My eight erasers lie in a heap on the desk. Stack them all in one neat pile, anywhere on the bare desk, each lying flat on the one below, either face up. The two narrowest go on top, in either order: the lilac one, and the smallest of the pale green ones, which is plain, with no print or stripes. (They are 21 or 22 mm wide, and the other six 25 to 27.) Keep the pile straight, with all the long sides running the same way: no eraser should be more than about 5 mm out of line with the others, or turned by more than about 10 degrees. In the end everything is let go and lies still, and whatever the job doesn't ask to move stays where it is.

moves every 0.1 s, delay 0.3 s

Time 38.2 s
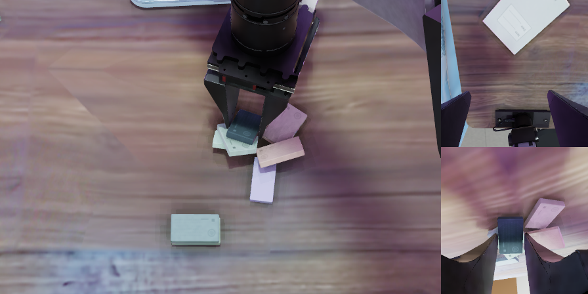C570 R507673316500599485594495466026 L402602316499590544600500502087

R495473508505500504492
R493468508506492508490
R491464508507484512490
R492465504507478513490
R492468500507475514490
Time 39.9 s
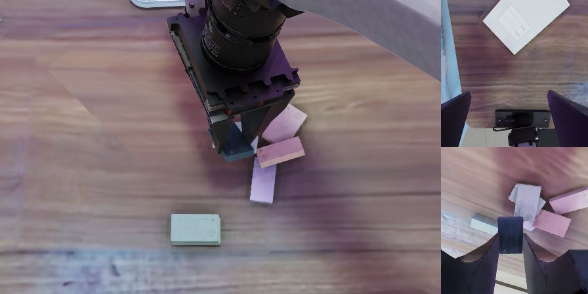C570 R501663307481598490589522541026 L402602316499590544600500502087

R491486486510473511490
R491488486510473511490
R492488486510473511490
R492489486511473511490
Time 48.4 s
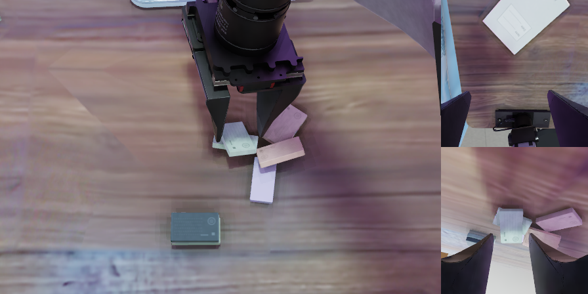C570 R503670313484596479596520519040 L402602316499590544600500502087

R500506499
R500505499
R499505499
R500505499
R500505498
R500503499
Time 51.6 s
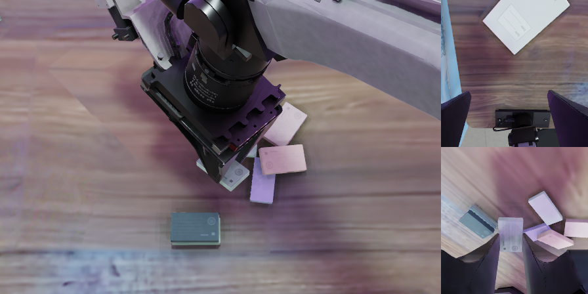C570 R498666302475596489563524574025 L402602316499590544600500502087

R491483486513474509490
R491484487514474508490
R492486488514474508490
R492486487515474507490
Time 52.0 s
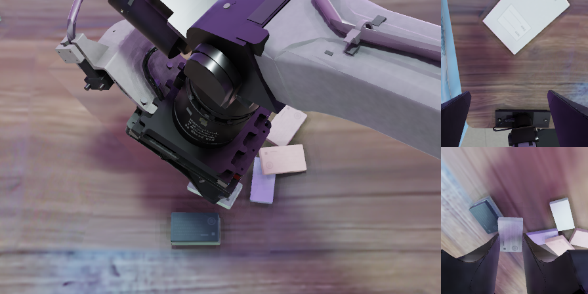C570 R495665296471595492541520589025 L402602316499590544600500502087

R493488488515475507490
R493489489515476507490
R495489494511482505490
R498492498507489503490
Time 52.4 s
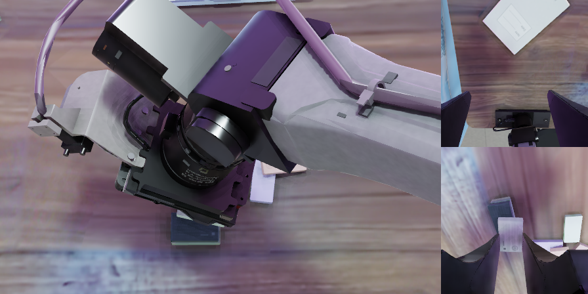C570 R493665291467594496515510598025 L402602316499590544600500502087

R499495502504494502490
R499497501503497502490
R499498501502497501490
R499500500
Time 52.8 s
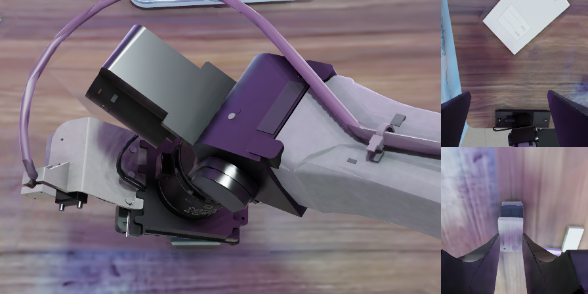C570 R492666289466594497502504600025 L402602316499590544600500502087

R499501500500498500490
R499502500
R499502500
hold
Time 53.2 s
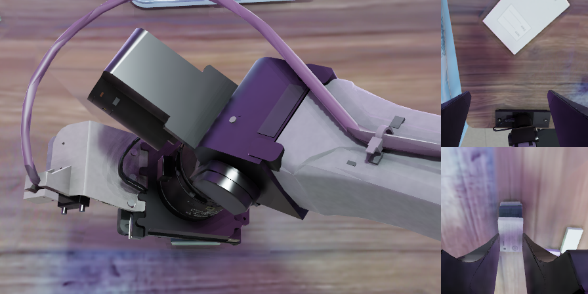C570 R492667289466594498501503600025 L402602316499590544600500502087

R498498500
R499498500
R499498500
R499498500
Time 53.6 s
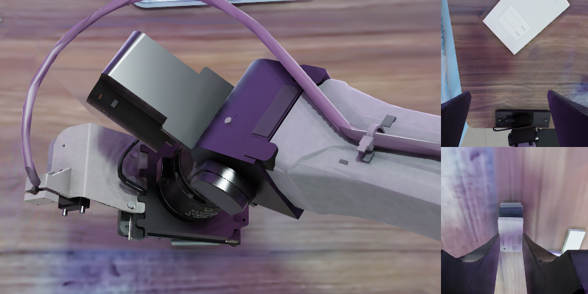C570 R492668289466594497501503600025 L402602316499590544600500502087

R499498500
R499498499
R499498499
R499498499
R499498499
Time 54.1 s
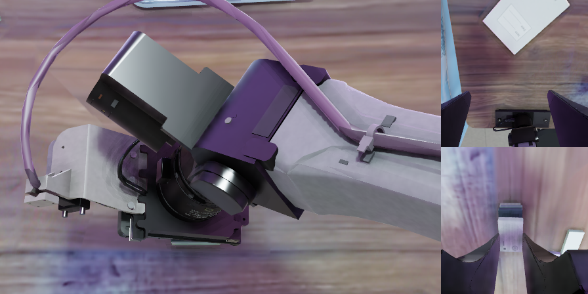C570 R492668289466594497500503600025 L402602316499590544600500502087

R499498499
R499498499
R499498499
R498500499
R497502499
R496504499
R497506499
R498506498
R500507498
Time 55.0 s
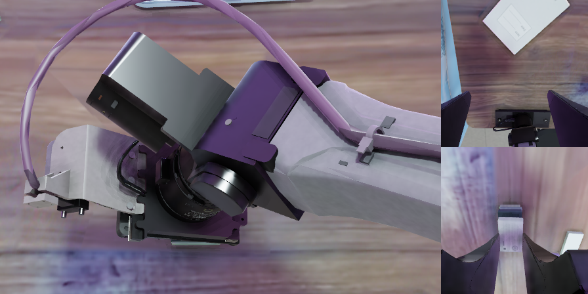C570 R491668289465594498500502600025 L402602316499590544600500502087

R501506498
R501506498
R501506498
R501506498
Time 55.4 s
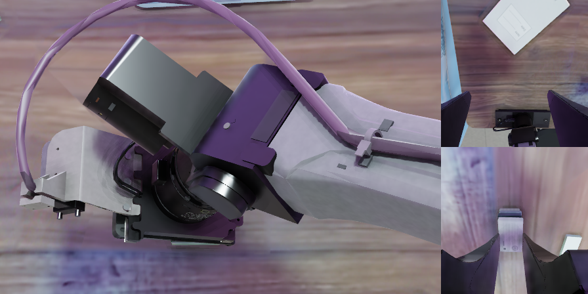C570 R491668289464593498499502600025 L402602316499590544600500502087

R502506499
R501504499
R501502499
hold
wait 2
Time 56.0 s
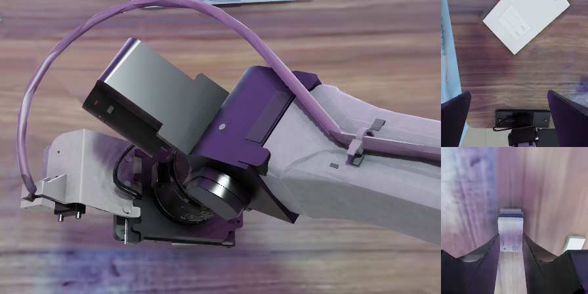C570 R491669289466594497499503600025 L402602316499590544600500502087

R499497502501500501516
R499494504501501502516
R498488507502501503512
R497483510503502504500
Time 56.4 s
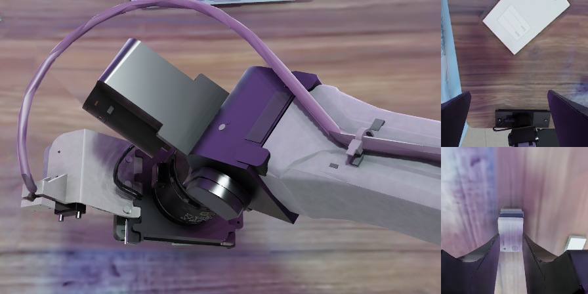C570 R491669289466594497500503600028 L402602316499590544600500502087

R498478511504502505500
R499474510504502505500
R502476511500508501500
R503481512496514496500
R503481516494520495516
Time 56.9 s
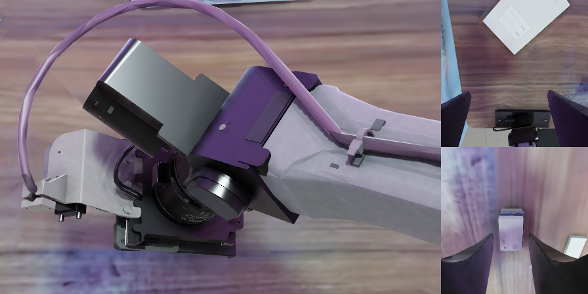C570 R492668288466594497500503600040 L402602316499590544600500502087

R503484520494523494516
R507487522494524493509
R506487524495525493500
R507489524497524492500
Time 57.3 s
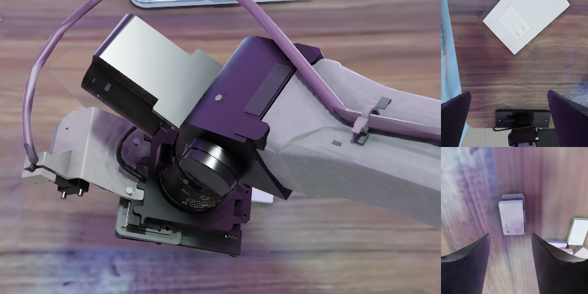C570 R495665289474596493515512598055 L402602316499590544600500502087

R508491524498524492500
R508492525499524491500
R510493525499525490500
R510494526500525490500
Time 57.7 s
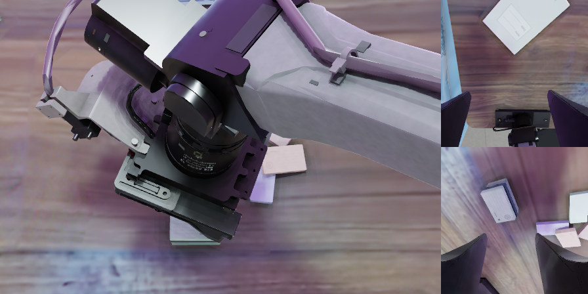C570 R499664292482598488539518590055 L402602316499590544600500502087

R510495526501524490500
R510496526502524490500
R511496526502524489500
R512497525502524488500
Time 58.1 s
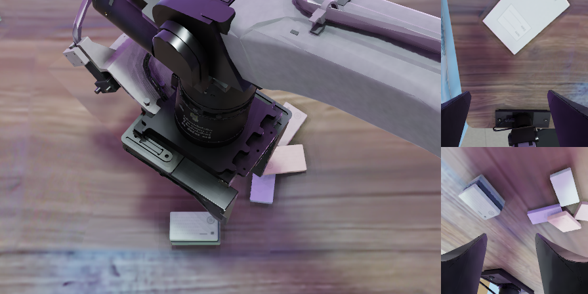C570 R502664296491599485561517577055 L402602316499590544600500502087

R512497526503524488500
R512498526504524488500
R513498526505524488500
R514498525505524487500
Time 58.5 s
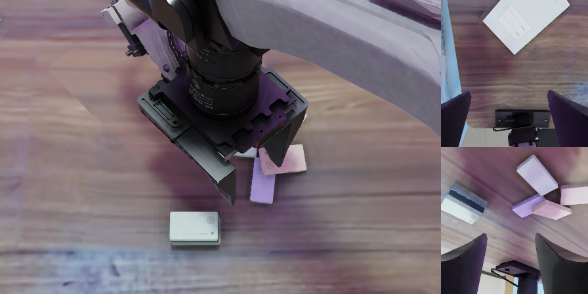C570 R506665300500598482579511561055 L402602316499590544600500502087

R514498525505524486500
R514498526506523486500
R514498526507521488500
R513497523507517490500
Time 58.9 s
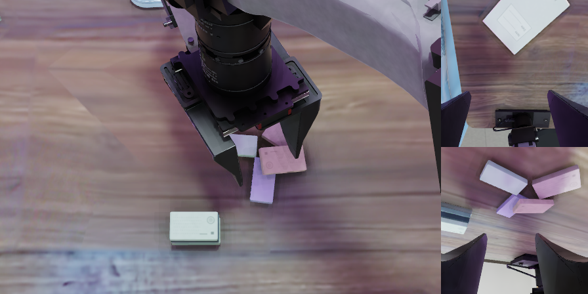C570 R510666304510597480591499541055 L402602316499590544600500502087

R508498517506510493500
R504500512505505495500
R502501508505501497500
R501501506504499497500
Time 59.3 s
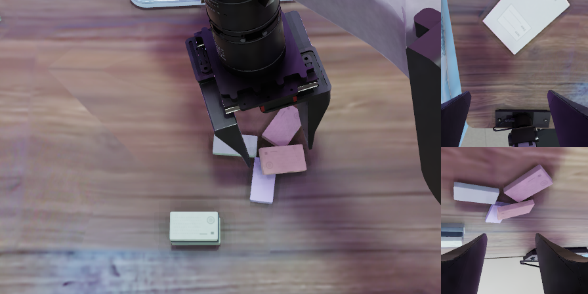C570 R513667308516597479597489524055 L402602316499590544600500502087

R501502504504498497500
R502502504503498497500
R503503504503498497500
R505503504502498497500
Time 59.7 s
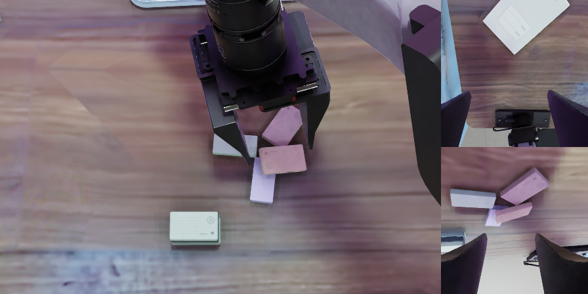C570 R513668308516596479597488522055 L402602316499590544600500502087

R505503504502498497500
R506503504502498497500
R506503504502498497500
R506502503502498497500
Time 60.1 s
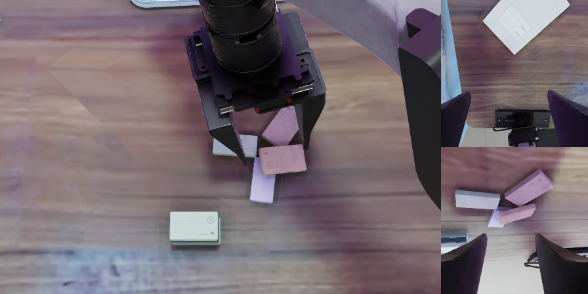C570 R512668308516597480597489523055 L402602316499590544600500502087

R506501504502499497500
R505501503502499497500
R503500503
R502500502
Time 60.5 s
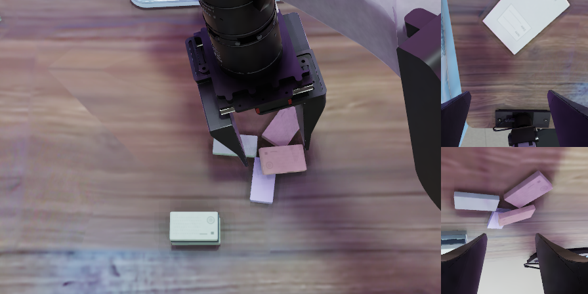C570 R513668308517597481597487523055 L402602316499590544600500502087

hold
hold
hold
hold
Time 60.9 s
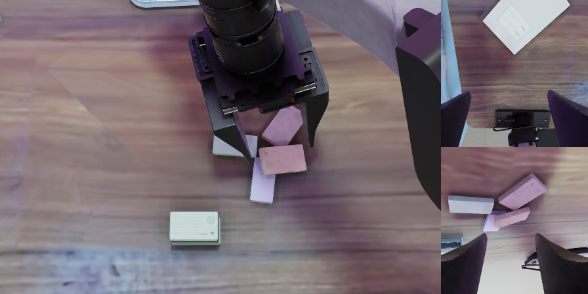C570 R514669309519597482596485523055 L402602316499590544600500502087

R501494503503502508500
R503489506507505515500
R505485502507505520500
R504479502507506523500
R502481499506504523500
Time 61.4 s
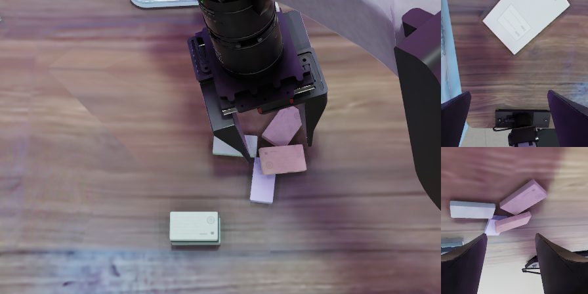C570 R514671309516598485597488523055 L402602316499590544600500502087

R501487495504503523500
R501489495503503523500
R502488496503503523500
R499490494501501516500
